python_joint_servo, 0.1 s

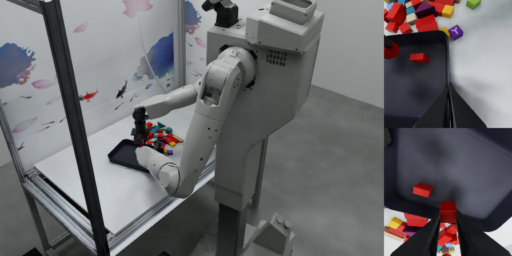R joints -39 -13 64 60 44 -12 72, 583 5 60, 0 1 -100, 87 49 1, 28. L joints 5 31 -40 -85 -14 12 44, 445 66 31, 17 -61 -78, -99 -12 -12, 3. Torso joints -135. Base. Camera -518 1279 1311, 43 -71 -56, -86 -52 0
right.servo_j([-0.674, -0.234, 1.125, 1.041, 0.769, -0.215, 1.251])
right.gripper.move(0.028)
left.servo_j([0.084, 0.539, -0.690, -1.480, -0.244, 0.203, 0.775])
left.gripper.move(0.003)
torso.move(-0.135)
base.move(0.000, 0.000, 0.000)

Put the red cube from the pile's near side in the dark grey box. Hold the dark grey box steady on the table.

right.servo_j([-0.671, -0.218, 1.132, 0.992, 0.768, -0.200, 1.230])
right.gripper.move(0.018)
left.gripper.move(0.000)
